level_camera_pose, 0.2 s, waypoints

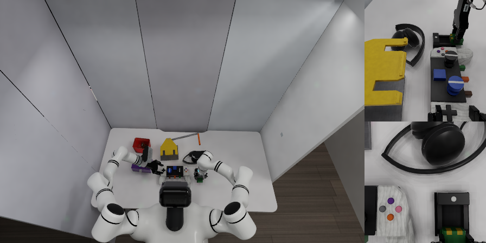R 138 1303 446, 0 100 1, 100 0 3, 34. L -122 1253 490, 67 74 2, 3 0 -100, 46. Camera 1337, 1 82 57, 100 -1 0
R535826362500600501600500503034 L469813372567574502503500400046

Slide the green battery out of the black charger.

R535826361500600500600500504032
